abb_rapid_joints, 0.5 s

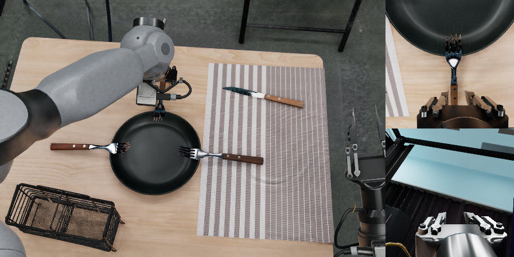R joints -50 29 -28 101 1 38 62, 499 -239 308, 83 23 51, 6 -94 32, 35. L joints -22 -70 83 -55 41 -35 37, 694 158 34, 32 1 -95, -1 100 1, 31. Camera 109 33 1030, 42 3 -90, 8 -100 0
T_ROB_R: MoveAbsJ [-49.9,28.7,-28.1,101.4,1.0,37.9,61.5], vmax, fine, tool0;
T_ROB_R: g_MoveTo 35.3;
T_ROB_L: MoveAbsJ [-22.0,-69.5,82.6,-54.7,41.3,-35.1,37.0], vmax, fine, tool0;
T_ROB_L: g_MoveTo 30.9;

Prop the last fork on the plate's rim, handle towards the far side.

T_ROB_R: g_MoveTo 36.2;
T_ROB_L: MoveAbsJ [-32.2,-58.1,82.2,-72.2,35.0,-36.1,45.0], vmax, fine, tool0;
T_ROB_L: g_MoveTo 31.8;
